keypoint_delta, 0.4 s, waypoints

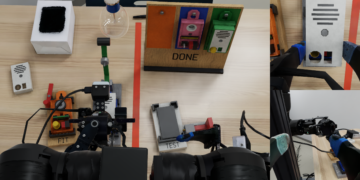R 91 723 191, -97 -22 11, 9 11 99, 65. L -81 929 356, 2 87 50, 100 -2 0, 54. Camera 1012, 0 91 42, 100 0 0

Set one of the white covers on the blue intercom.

R500500500499500496500501505 L498508499459501501541499501
